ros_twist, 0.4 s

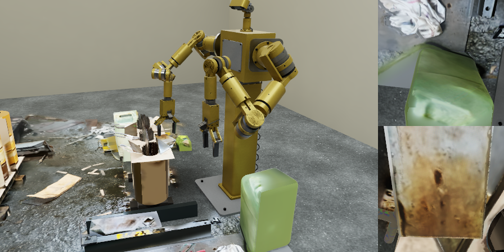R 375 -159 406, 6 1 -100, 97 23 6, 90. L 359 476 558, -2 1 -100, 1 -100 -1, 91. Camera 896 1678 1161, -32 -88 -34, -94 34 0

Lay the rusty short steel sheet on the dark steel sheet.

right_twist: {linear: {x: 0.008, y: 0.006, z: -0.069}, angular: {x: 0.01, y: 0.00, z: 0.01}}
right_gripper: {position: 0.091}
left_twist: {linear: {x: 0.000, y: 0.000, z: 0.000}, angular: {x: 0.00, y: 0.00, z: 0.00}}
left_gripper: {position: 0.091}
